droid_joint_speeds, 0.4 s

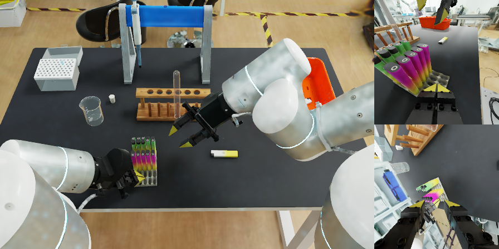R joints -101 49 -42 121 -25 77 109, 620 29 122, -9 73 -68, -40 -65 -64, 42. L joints 80 76 68 117 61 96 -11, 550 138 20, 31 -64 -71, -91 -43 -1, 0. Camera 66 24 859, 63 -2 -78, -2 -100 1

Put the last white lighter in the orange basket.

[-0.55, -0.08, 0.30, -0.17, -0.74, -0.27, -1.00, 0.50, 0.00, 0.00, 0.00, 0.00, 0.00, 0.00, 0.00, 1.00]
